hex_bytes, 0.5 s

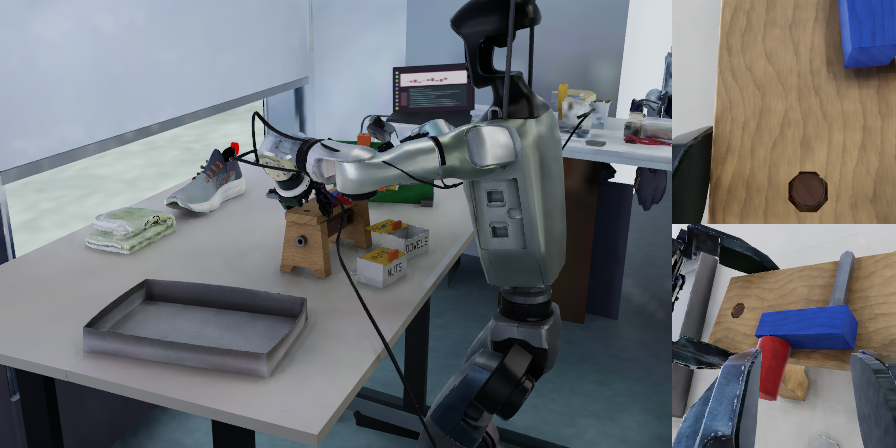R 37 391 1375, -87 46 -15, 15 54 83, 35. L -48 438 1324, 31 77 55, 88 -1 -48, 68. Camera 549, 0 33 94, 100 0 0

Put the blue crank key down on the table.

79B72F84471377B9529C2800800800800800800B00
